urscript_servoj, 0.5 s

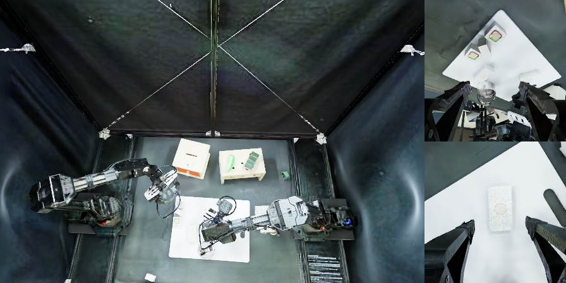R joints 12 32 -9 -22 90 139, -11 -52 73, 44 -28 -85, -53 -85 0, 62. L joints 26 -17 35 -30 62 86, 51 164 173, -32 -38 -87, 68 -73 7, 62. Camera -206 -7 1256, 44 1 -90, 2 -100 1
servoj([0.2087, 0.5576, -0.1609, -0.3818, 1.5715, 2.4324]) # right
rq_move(4) # right
servoj([0.4591, -0.3048, 0.6048, -0.5232, 1.0794, 1.4979]) # left
rq_move(4) # left

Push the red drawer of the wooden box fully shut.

rq_move(0) # right
servoj([0.5158, -0.1811, 0.4721, -0.4603, 1.1307, 1.6101]) # left
rq_move(50) # left
